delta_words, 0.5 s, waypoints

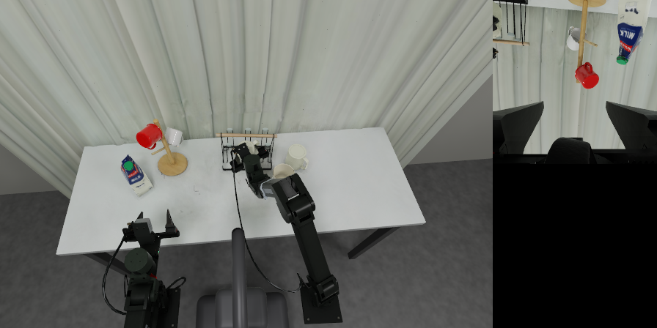R 10 990 680, -18 33 93, -89 34 -30, 82. L -289 855 336, -6 8 99, -99 9 -7, 84. Camera 1111, 1 85 53, 100 -1 0

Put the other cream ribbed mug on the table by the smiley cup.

R left 8 up 84 near 51 tipaway 1 cw 5 tipleft 3 close 40 L right 0
